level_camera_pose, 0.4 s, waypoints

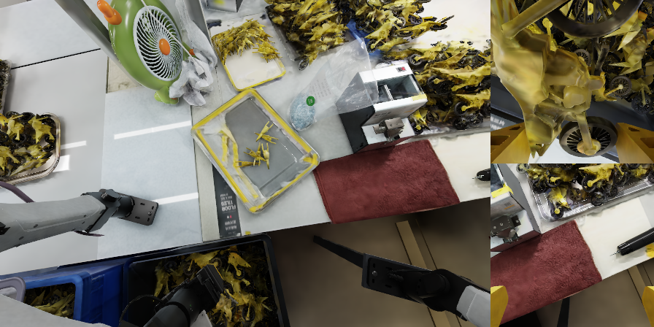R 479 237 93, 12 88 45, 97 -1 -23, 94. L -135 460 -162, 2 100 4, -79 4 -61, 56. Camera 540, -7 96 26, 100 7 0
R620559273512588545597499477094 L466615209502600504421504439056

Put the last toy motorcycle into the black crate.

L466628202500600502422501437015
